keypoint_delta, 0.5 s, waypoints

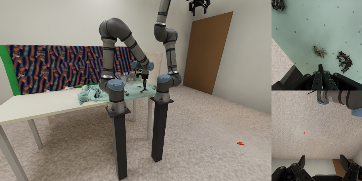R 511 -270 1033, 39 88 28, -52 -5 85, 88. L 99 397 1150, 0 100 0, 15 0 99, 0. Camera 445, 0 34 94, 100 0 0

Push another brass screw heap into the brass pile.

R500500500500500500500500500 L499534500501500507500500498
